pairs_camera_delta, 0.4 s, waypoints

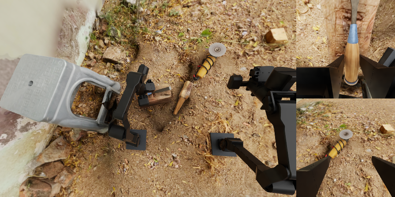R 465 -112 560, 15 -61 78, 98 1 -17, 86. L -37 -23 771, 8 29 95, 22 93 -30, 25. Camera 909, -15 -23 -96

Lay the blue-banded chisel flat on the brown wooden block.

R: rotation rx=+0.1 ry=+0.0 rz=+0.0 | L: position x=+1 y=+2 z=+8 rotation rx=-0.5 ry=-0.1 rz=+0.3 grip=-25
